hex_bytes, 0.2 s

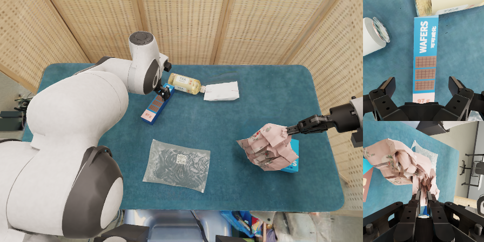R 348 583 198, -79 62 -6, -61 -79 -4, 10. L -115 760 423, 0 100 -1, 88 0 -48, 85. Camera 871, 0 93 37, 100 0 0

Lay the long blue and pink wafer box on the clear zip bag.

800800800800800800FFF7FB80180180080080000B
